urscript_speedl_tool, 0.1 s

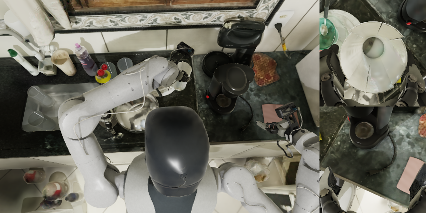R 465 850 274, -35 56 75, 91 1 42, 121. L 89 818 468, 36 82 44, 77 0 -63, 91. Camera 1105, -1 94 35, 100 1 0

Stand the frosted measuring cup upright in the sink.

speedl(in_tool([0.000, 0.000, 0.000, 0.00, 0.00, 0.00]), a=5) # right
rq_move(0) # right
speedl(in_tool([-0.050, -0.042, -0.048, 0.05, 0.01, -0.06]), a=5) # left
rq_move(77) # left
